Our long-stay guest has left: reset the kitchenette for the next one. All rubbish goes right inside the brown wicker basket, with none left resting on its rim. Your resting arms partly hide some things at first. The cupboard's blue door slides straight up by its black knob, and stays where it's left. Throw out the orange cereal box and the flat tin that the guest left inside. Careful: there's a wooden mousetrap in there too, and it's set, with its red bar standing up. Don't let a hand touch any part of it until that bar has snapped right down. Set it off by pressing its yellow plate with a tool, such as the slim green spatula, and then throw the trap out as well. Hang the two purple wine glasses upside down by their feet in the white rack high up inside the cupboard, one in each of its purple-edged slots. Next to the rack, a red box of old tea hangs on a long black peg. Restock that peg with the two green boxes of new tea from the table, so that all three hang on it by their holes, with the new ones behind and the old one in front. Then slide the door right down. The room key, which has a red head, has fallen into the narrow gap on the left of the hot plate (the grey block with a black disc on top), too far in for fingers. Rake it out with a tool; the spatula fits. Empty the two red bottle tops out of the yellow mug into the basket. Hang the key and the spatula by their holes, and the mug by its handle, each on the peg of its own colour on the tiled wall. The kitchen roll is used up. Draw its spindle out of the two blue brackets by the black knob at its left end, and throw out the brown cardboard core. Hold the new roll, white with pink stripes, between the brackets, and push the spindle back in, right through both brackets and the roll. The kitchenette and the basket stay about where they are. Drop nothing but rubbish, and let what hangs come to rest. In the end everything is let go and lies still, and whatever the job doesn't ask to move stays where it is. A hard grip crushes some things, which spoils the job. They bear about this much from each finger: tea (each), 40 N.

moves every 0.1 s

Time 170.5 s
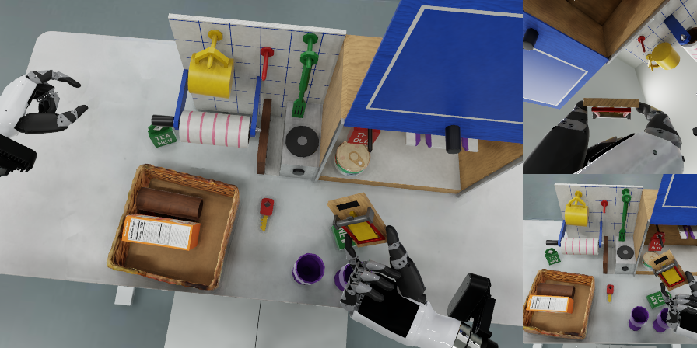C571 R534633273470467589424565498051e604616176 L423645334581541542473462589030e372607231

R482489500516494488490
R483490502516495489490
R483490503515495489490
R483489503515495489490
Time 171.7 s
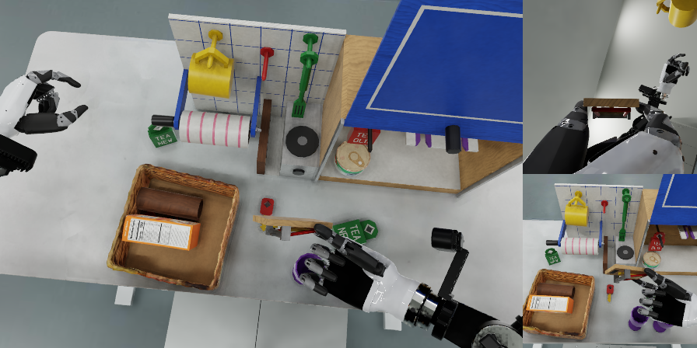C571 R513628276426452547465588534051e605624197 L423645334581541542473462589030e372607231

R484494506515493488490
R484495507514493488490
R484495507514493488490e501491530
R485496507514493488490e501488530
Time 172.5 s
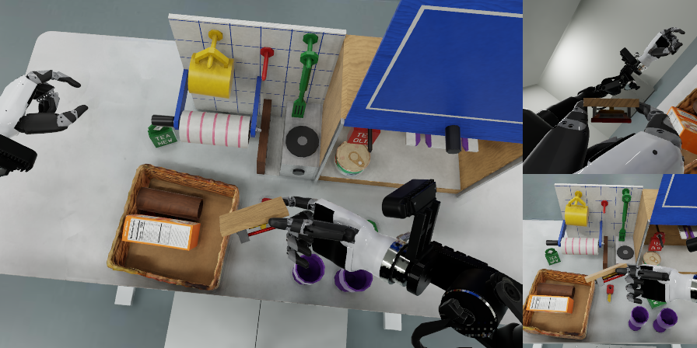C571 R501629281404475513488579561051e604619218 L423645334581541542473462589030e372607231

R484498507514491488490e495478530
R484499507513491487490e495473531
R487494511515492487490
R485498509514491487490
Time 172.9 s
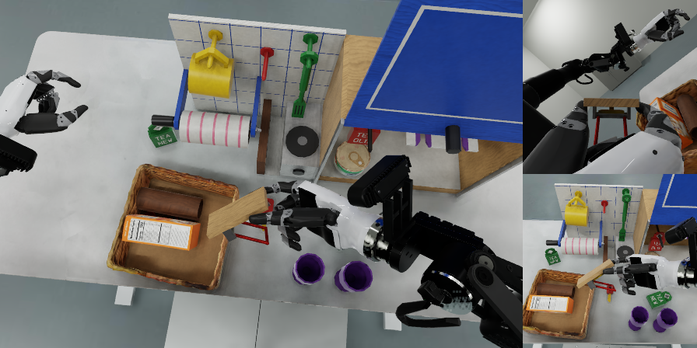C571 R495631283400494498494569572051e601611230 L423645334581541542473462589030e372607231

R484501508513490488490
R484502507513490488490e488471526
R485503507512491487490e486466525
R486497511515490488490
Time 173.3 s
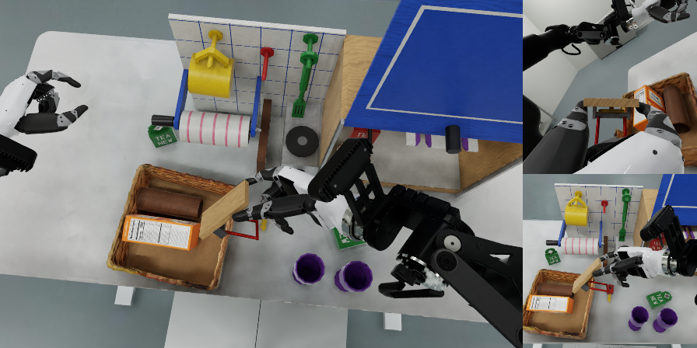C571 R490634286402515485495557582051e596603239 L423645334581541542473462589030e372607231

R485503509513489488490
R485508507511490487490e480475520
R485508507512490487490e478470520
R485504508514489488490
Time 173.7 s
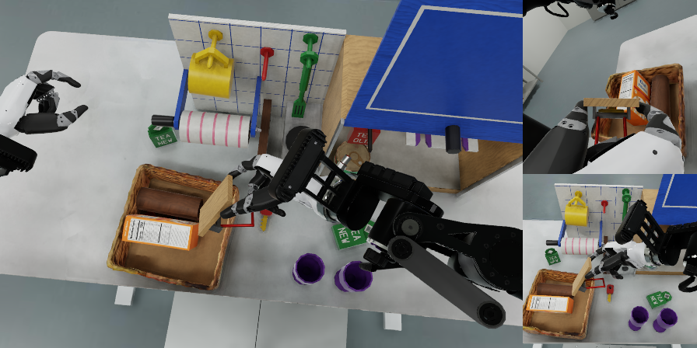C571 R485639289410537475493544590051e588594247 L423645334581541542473462589030e372607231

R485509507512489488490
R486515506510489488490
R486517505510489489490e472479514
R488517504509490490490e474479511
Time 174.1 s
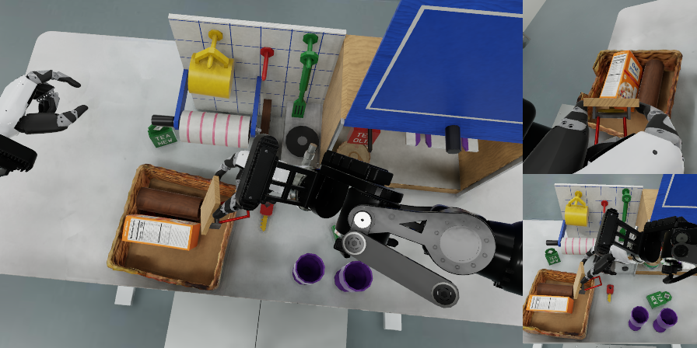C571 R480647291423556468486533593051e579589253 L423645334581541542473462589030e372607231

R488510506509491492490
R491515503507492493490
R493518501506493494490
R493518501505493495490
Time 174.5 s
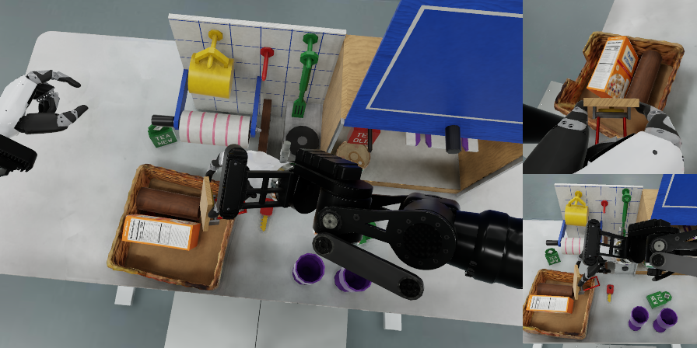C571 R478654293433567467478525594051e571587256 L423645334581541542473462589030e372607231

R494519501504494496490e484498505
R496519500503495497490e487498504
R495512501503496499490
R497510501502497499490
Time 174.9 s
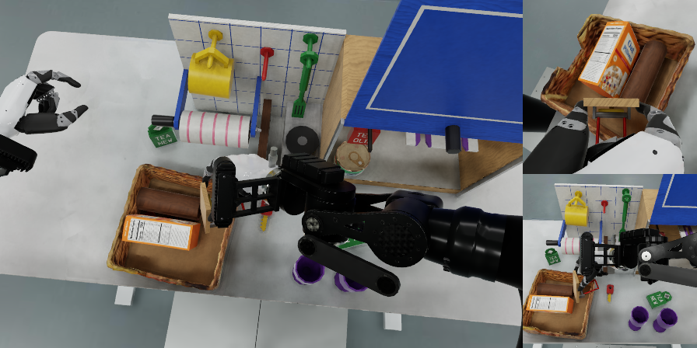C571 R476660293438571466473522594051e567588258 L423645334581541542473462589030e372607231

R499507500
R499506500
R500507500501499500490
R500507500
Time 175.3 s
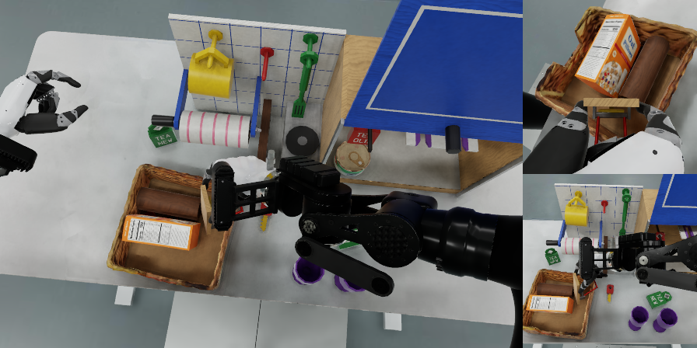C571 R476663293440572465472522593051e566589258 L423645334581541542473462589030e372607231

R500506500
R500506501500499500490
R500506501
R499506500501499500490
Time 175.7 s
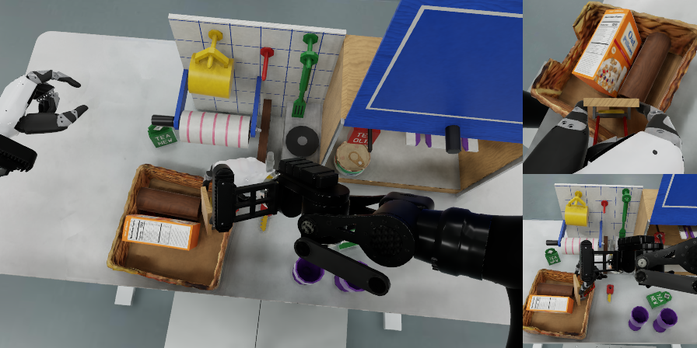C571 R476666293441572465471521593051e566590259 L423645334581541542473462589031e372607231

R500504500
hold
hold
hold
